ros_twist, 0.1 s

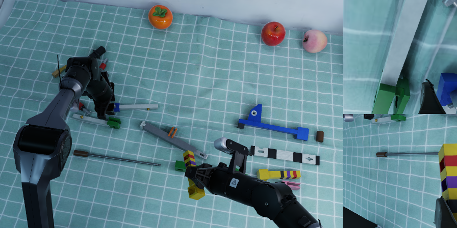R 227 -16 196, 29 66 -69, 5 -73 -68, 18. L 444 260 28, 2 -16 -99, 98 18 -1, 39. Camera -5 3 1022, 41 6 -91, 15 -99 0

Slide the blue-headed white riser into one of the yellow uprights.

right_twist: {linear: {x: 0.000, y: 0.000, z: 0.000}, angular: {x: 0.00, y: 0.00, z: 0.00}}
right_gripper: {position: 0.000}
left_twist: {linear: {x: 0.001, y: -0.004, z: -0.021}, angular: {x: 0.00, y: 0.00, z: 0.00}}
left_gripper: {position: 0.040}
